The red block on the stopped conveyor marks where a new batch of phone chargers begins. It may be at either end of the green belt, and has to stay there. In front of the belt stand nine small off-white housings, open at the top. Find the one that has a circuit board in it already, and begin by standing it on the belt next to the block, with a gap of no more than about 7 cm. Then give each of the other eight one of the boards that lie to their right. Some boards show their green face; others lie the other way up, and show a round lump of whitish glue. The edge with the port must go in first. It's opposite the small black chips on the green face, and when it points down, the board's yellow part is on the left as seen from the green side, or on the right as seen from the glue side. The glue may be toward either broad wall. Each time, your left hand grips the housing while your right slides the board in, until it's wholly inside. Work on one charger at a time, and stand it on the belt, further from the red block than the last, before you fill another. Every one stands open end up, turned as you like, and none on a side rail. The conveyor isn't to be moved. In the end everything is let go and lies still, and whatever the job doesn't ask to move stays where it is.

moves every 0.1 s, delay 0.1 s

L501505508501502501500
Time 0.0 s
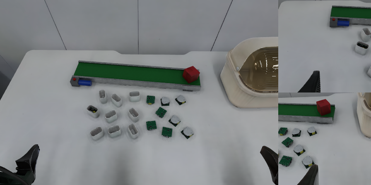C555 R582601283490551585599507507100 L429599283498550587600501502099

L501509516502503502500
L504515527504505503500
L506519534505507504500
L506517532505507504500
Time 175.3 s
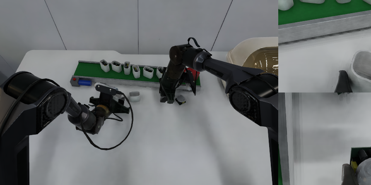C555 R523654354479598495502496400038 L477658358527553580595500468047

R480450463494500523490 L507450474503508499490
R482456466495500521490 L512463464503511497490
R484461470496500519490 L516473461503513496490
R485465475497501517490 L517479461503514495490
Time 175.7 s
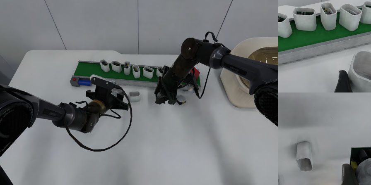C555 R516639342457589488503488401038 L480642352535549580592499461047

R485465476497501517490 L518478462505514494490
R485464476498501517490 L519476463506514493490
R486465478499501516490 L518477465505514493490
R486464477499501517490 L518476465505514492490
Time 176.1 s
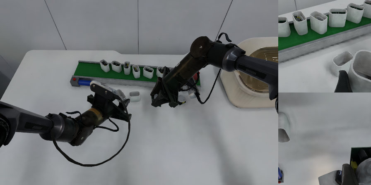C555 R511629333441580485504483401038 L485635340549544575585496447047

R485463477499502518490 L518476463504514491490
R486465478499502517490 L517478465504513491490
R486464478500502517490 L516479465503514491490
R486462477500502517490 L516479464503514491490
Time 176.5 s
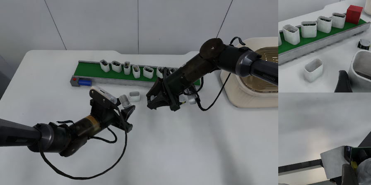C555 R507618325428567484504481402038 L491628329563535569576491435047

R487464479500502516490 L515480465503514492490
R486463477500501517490 L514482466502513492490
R485463475500501517490 L513483467502513492490
R486464475500501517490 L511484469501512493490
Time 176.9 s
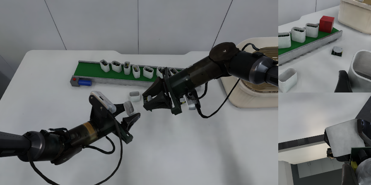C555 R503608318417553485505480402038 L496622319575527560565487425047

R486463474500501518490 L509487474501510494490
R486464475500501517490 L506490480500507495490
R487467477500501516490 L504493484500505496490
R491475484501501511490 L502495488500504497490
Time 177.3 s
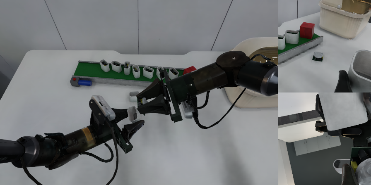C555 R499597310408537485507479403038 L499618312582522552556484419047

R489488491501501509490 L501496492501503498490
R487498495501501507490 L501497494
R486502497501500506490 L500498496
R487504498500500505490 L499499497
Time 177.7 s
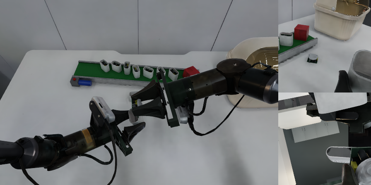C555 R495594307405528486508480402038 L500617311584520550553483417047

R490506500500500503490 L499499497
R492506500 L499499497
R494507501 L499500497
R494507501 L499500497
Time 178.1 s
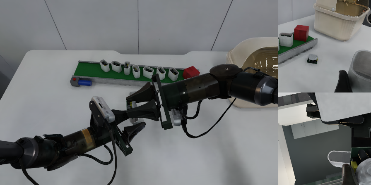C555 R492596307404526487508480402038 L500617311584520550553483417047

R494507500 L499500497
R495504500 L499500497
R497502499 L499500497
R498500499 L499500497
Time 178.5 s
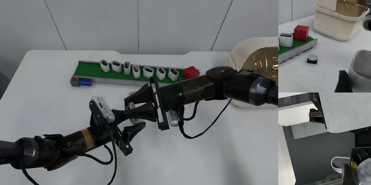C555 R491598307404526487508480402038 L500617311584520550553483417047

R498500498 L499500497
R498500498 L499500497
R498500498 L499500497
R499500498 L499500497
L499500497
L499499498
hold
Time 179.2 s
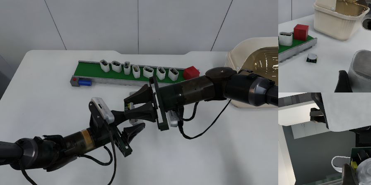C555 R491598307404526487508480402038 L500618310584520550553483417047

hold
hold
hold
R499503501
R499507503
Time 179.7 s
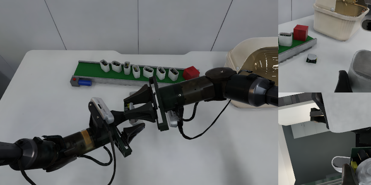C555 R491598307404525487508480402038 L500617310584520550553483417047

R499506502
R500506502
R500506503501500501490
R500507504
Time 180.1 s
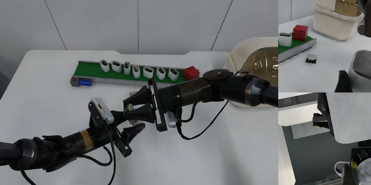C555 R490601308404525487508480402038 L500617310585520550553483417047

R501506503
R501505503
R501504503
R501502502
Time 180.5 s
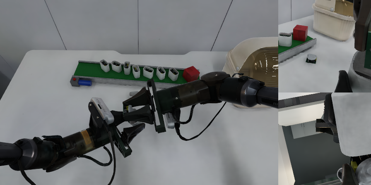C555 R490603308404525487509481402038 L500617310585520550553483417047

hold
hold
hold
hold
hold
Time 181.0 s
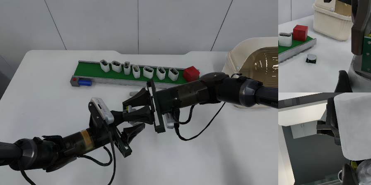C555 R490604308404525486509481402038 L500617310585520550553483417047

hold
hold
hold
hold
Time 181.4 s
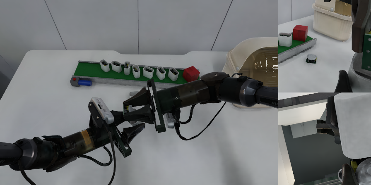C555 R490603308404525486509481402038 L500617310585520550553483417047

R500501502
R500502503501501500490
R501503503
R501504503
R502506504
R502507504502500500490
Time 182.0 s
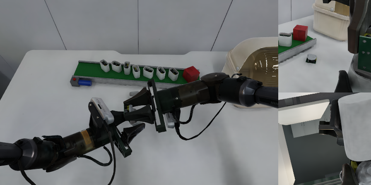C555 R490604309404525487509482402038 L500617310585520550553483417047

R503507501507497501490
R503506498512495502490
R503505496514494502490
R503506495513495501490
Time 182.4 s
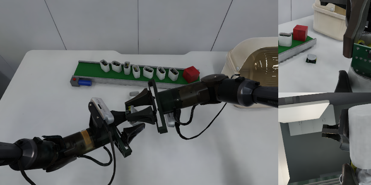C555 R491606310404524486512490401038 L500617310585520550553483417047

R502504496508496501490
R501503497504498500490
R501501499
hold
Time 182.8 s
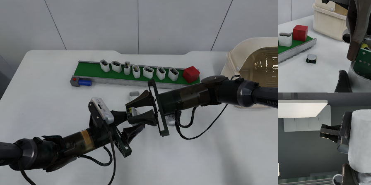C555 R492607309404524485515498401038 L500617310585520550553483417047

hold
R500501499501499500514
R500501499501499500509
R500501499501499500506
hold
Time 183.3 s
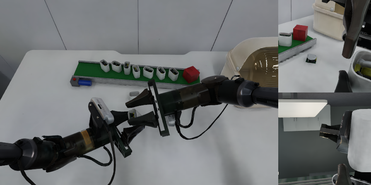C555 R492607309404524484516499401046 L500617310585520550553483417047

hold
hold
R505494501 L498502510498498501490
R510486502 L495504520497497502490
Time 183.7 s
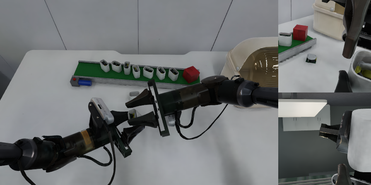C555 R492607309404524484516499401046 L500617310585520550553483417047

R515487505501499496500 L491508532495495502490
R518488509503498493500 L488512538494494503490
R518492510504498492500 L487513538494494503490
R518501513505497490500 L485514538494495504490
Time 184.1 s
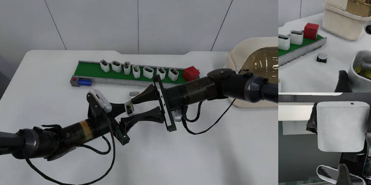C555 R497605311405528484517499401046 L496619319582523553557481420047

R517508515506497488500 L484514539494495504490
R518513517506497487500 L482515540494495504490
R512511513504498490500 L487512528495496503490
R513514513503498490500 L486512528496496503490
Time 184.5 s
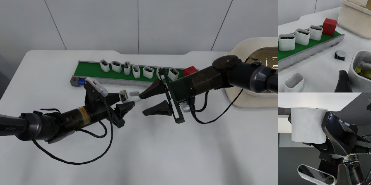C555 R502607316410540482520503402046 L491622331578528556562478425047

R514516515504498488500 L483513532496496504490
R517519518505498486500 L479515537495495504490
R513514513504499490500 L484512528496496503490
R513515513504499489500 L484513527496497503490
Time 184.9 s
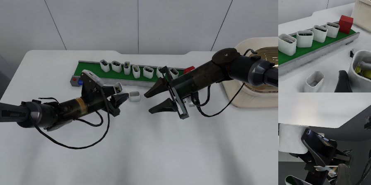C555 R507613320416551482524504403046 L485625341575532558566477428047

R514516515504498488500 L481514531496497504490
R517519518505498486500 L478515537496496505490
R513514514503499489500 L482512528497496504490
R514514514503499489500 L483513528497497504490
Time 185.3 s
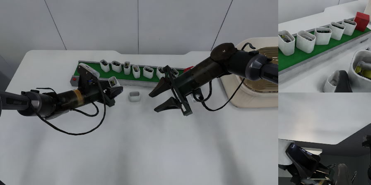C555 R511618324423561481527505404046 L480628350572536559569477431047

R515515516504498488500 L481514531497497504490
R517518518505498486500 L478516537497497505490
R513513514504499490500 L482513527498497504490
R514513515504499489500 L481513527498497505490
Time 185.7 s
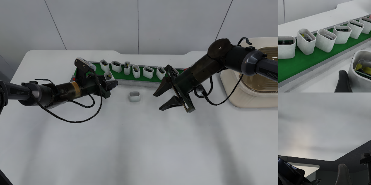C555 R516623328432571481531505405046 L474632359569540560571478433047

R515514517505499488500 L479514530498498505490
R518516520506498486500 L476516536498497506490
R513512515504499489500 L480513527498497504490
R514511516504499489500 L480513527498497505490
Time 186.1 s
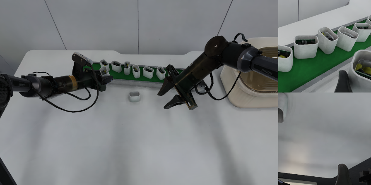C555 R520628332442579483534505406046 L468635368567543561572481434047

R515512518505499488500 L479514531499497506490
R518515521506499486500 L475516536499497507490
R514511516505500490500 L479513527499497505490
R515511517505500489500 L479513527500497505490
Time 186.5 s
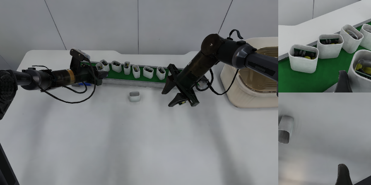C555 R525633337452587485537504407046 L462639377564547561574485435047

R516512520506499488500 L478513532500497506490
R518514523507499486500 L476514537501497507490
R521516524507499483500 L473516538501496508490
R522517526508498482500 L472517538502496508490
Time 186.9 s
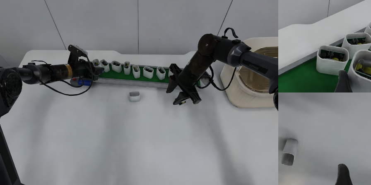C555 R531638342464593488538503408046 L456643387561550562575490435047

R518514522507498485500 L477515531501496507490
R519515523507498483500 L480517527501496506490
R521518526508498481500 L482521526501496506490
R523520529509497479500 L489524518501496505490
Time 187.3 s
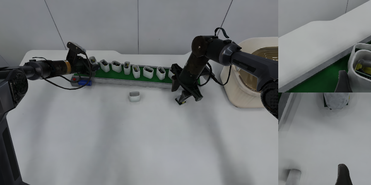C555 R538644349482598492541500409046 L450648396556553564577496436047

R525520531509497478500 L495525511500496503490
R522520530509497480500 L499521506500497502490
R519521527508497482500 L500515506501497501490
R512520519506498488500 L500507506502498501490
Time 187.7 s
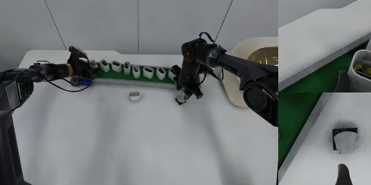C555 R546653357505600498545496411046 L448656398554555564578497438047

R505517514505499494500 L500503505
R500509511504499498500 L499501505501498501514
R497502509504499500500 L498501504501498501509
R497498508504499500500 L499501504500498501506
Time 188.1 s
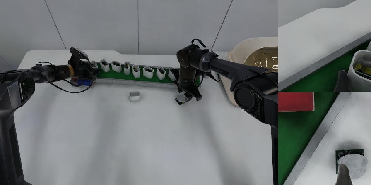C555 R549659358513599499545493411046 L449657398553554565578498438052

R497496509505499500500 L499502504
R497496509505499500500 L499502504
R497496508504499500500 L498502504
R498496508504500500500 L494495499
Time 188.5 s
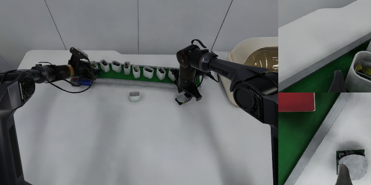C555 R549659359513599499545494411046 L449657398553554565578498438056

R498496507504500500500 L490489494
R498496507504500500500 L488479486501497499500
R498496508504499500500 L487470480501497497500
R498496507504499500500 L489474483502497497500
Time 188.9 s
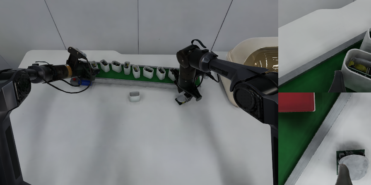C555 R549659359513599499545494411046 L447653395553554565578497438056

R498496508504499500500 L501477485503493492500
R498496508504499500500 L511480484504489488500
R498496507504499500500 L513483484505484486507
R498496507504499500500 L513485486506482487507
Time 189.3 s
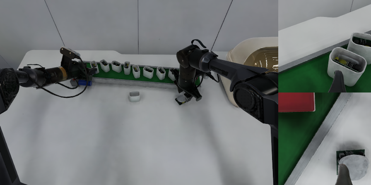C555 R549659359513599499545494411046 L447646388552548571583491445057

R498496508504499500500 L513487489506481490500
R498496508504499500500 L513488490506480493500
R498496507504499500500 L516490490506480496500
R497496507504499500500 L518491490507481499500
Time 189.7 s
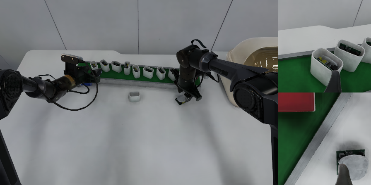C555 R549659359513599499545494411046 L453643383541538583591484462062

R498496508504499500500 L520494488506482503500
R498496508504499500500 L521496486505483505500
R498496508504499500500 L523498483503483507500
R498496507504499500500 L523500480502484508500
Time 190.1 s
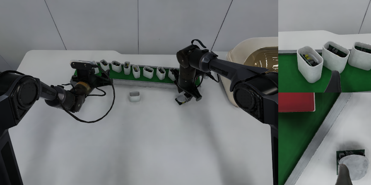C555 R549659359513599499545494411046 L461641379524534591597489479062

R498496507504499500500 L522501479501483509500
R498496507504499500500 L521502478500483510500
R498497506503500500500 L523504478498483509500
R498497505503500500500 L526505479497482508500
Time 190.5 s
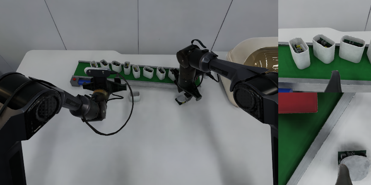C555 R549659359513599500545494411046 L470641372504534594600499496062

R497496505 L530507480495484506500
R498496505 L533510480493485504500
R498497505 L528510483493488502500
R497496505 L529513481493490501500
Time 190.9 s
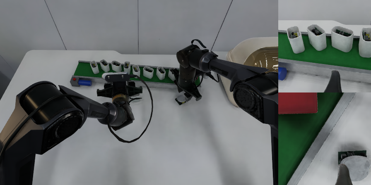C555 R549659359513599500545494411046 L481642366486537592599505513062

R498496505 L529516479492492500500
R498496505 L530517478491493500500
R498496505 L522513483493495500500
R498496505 L517514486493497500500
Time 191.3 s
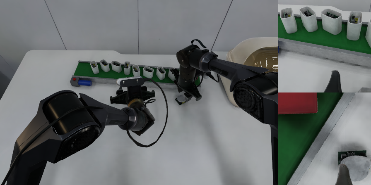C555 R549659359513599500545494411046 L491645360478544587597506521062

R498497505 L514515489494497499500
R497497505 L514516490494498499500
R497497504 L514515490495498499500
R498497503 L512513492496499499500
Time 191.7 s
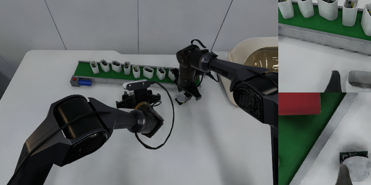C555 R549659360513599501545495411046 L495648356475549584597506525062

R498498502 L509509494497499500500
R498498502 L505509498
R499498502 L503510501
R499498502 L502511502
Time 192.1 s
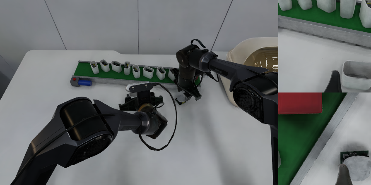C555 R548659360513599502545496411046 L496651355474551582596506527062

R499498502 L502512504
R499498502 L502510504499500499500
R499498502 L503507503
R499498502 L503505503
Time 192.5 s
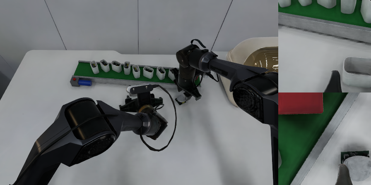C555 R548659360513599502545496411046 L496653355473551582596508527062

R499498502 L504504502
R499498501 L504504502
R499498501 L504504501
R499498501 L504504501
R499498501 L505504501
R499498501 L504504501
R499498501 L504504502
R499498501 L504504501
L505504501
L504504501
L504504501
L504504501
R500505502500498501500 L503512506499500498500
R501512503500497502500 L502521511499498497500
R502520504499497502500 L500529515499496496500
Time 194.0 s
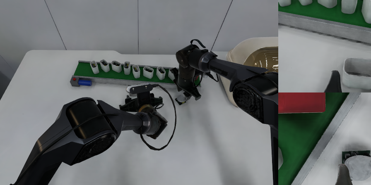C555 R548659361513599503546497411046 L496654356473551582596507528062

R504528502498497502500 L498533517498495495500
R505529498497498501500 L499529515498496495500
R505525497497499501500 L499522512499497496500
R504518496497500500500 L501514507499499497500
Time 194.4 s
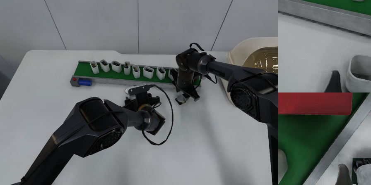C555 R548664363511599505549499413046 L494664361469553579594504534062

R503513496497500500500 L502509504
R503512494497500500500 L504505502
R503512495497501500500 L504504501
R503512495497501500500 L504503501500501499493
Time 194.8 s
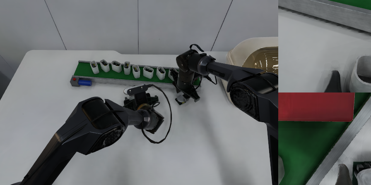C555 R548665363511599505549499413046 L493666362469553579594503535062

R503512495497501500500 L504503501500501499493
R503512495497500500500 L504503501
R503512495497500500500 L503503501
R503512495497501500500 L503503501
